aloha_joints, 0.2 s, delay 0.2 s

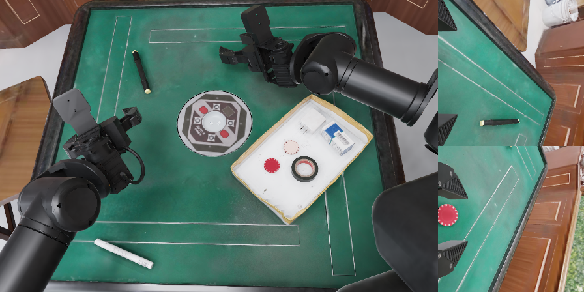R joints -55 -14 57 -63 -59 29 -24, 721 -8 60, 79 24 -56, 31 -95 2, 61. L joints -47 79 -53 -118 112 22 56, 544 359 140, 69 16 -71, 23 -97 1, 108. Camera 75 197 848, 43 -9 -90, -31 -95 -6
[-0.812, 1.374, -0.925, -2.058, 1.956, 0.378, 0.974, 1.00, -0.955, -0.240, 0.997, -1.100, -1.038, 0.501, -0.421, 0.57]

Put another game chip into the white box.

[-0.812, 1.374, -0.925, -2.058, 1.956, 0.378, 0.974, 1.00, -0.986, -0.131, 0.957, -0.903, -0.981, 0.505, -0.338, 0.57]
